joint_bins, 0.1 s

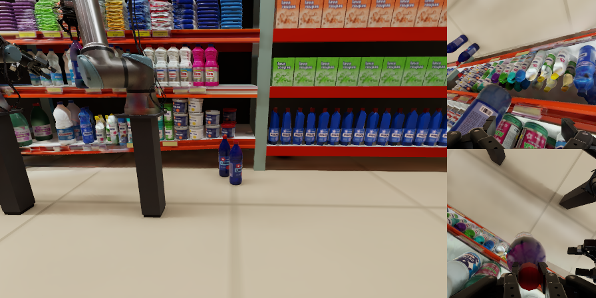R joints 130 -69 59 -80 -90 7, 407 160 861, 0 0 -100, -54 84 0, 30. L joints 86 -98 156 -192 -124 1, 374 309 664, 54 -59 -59, 45 80 -39, 88. Camera -962 -732 644, 95 3 -30, 3 -100 0

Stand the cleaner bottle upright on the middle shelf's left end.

128 128 128 128 128 128 0 125 137 128 108 125 131 255
